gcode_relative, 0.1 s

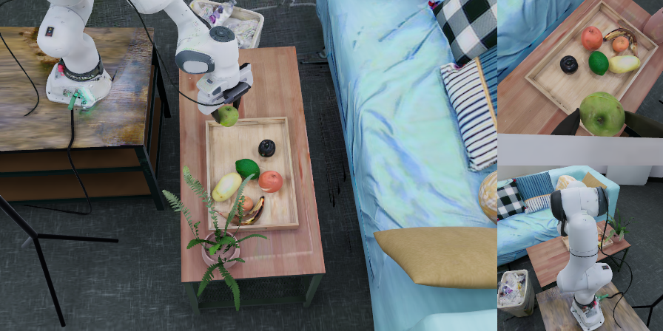R 472 -173 165, 2 -18 -98, -74 -67 11, 69. Camera 529 -1137 1685, 1 46 -89, 100 -1 0

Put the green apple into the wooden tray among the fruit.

G91 G1 X0.8 Y-0.3 Z-0.2 A0.0 B0.0 C0.0 S28.1
